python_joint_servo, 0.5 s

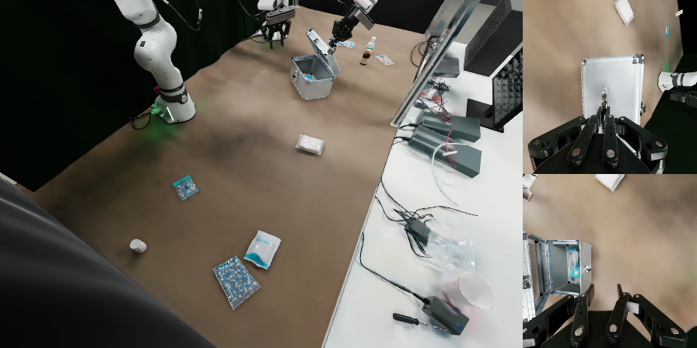R joints 27 -10 24 -133 5 131 88, 322 -116 266, 9 12 -99, -65 -74 -14, 50. L joints -7 33 -28 -84 -19 106 18, 527 103 238, -38 -42 -83, -56 -61 56, 12. Camera 823 -1099 768, -28 49 -82, 86 52 1
right.servo_j([0.478, -0.178, 0.416, -2.314, 0.094, 2.291, 1.538])
right.gripper.move(0.050)
left.servo_j([-0.115, 0.582, -0.488, -1.467, -0.336, 1.852, 0.317])
left.gripper.move(0.012)

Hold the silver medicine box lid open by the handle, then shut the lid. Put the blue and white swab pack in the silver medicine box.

right.servo_j([0.476, -0.300, 0.407, -2.422, 0.136, 2.315, 1.514])
left.servo_j([-0.241, 0.475, -0.469, -1.588, -0.206, 1.978, 0.151])
left.gripper.move(0.000)
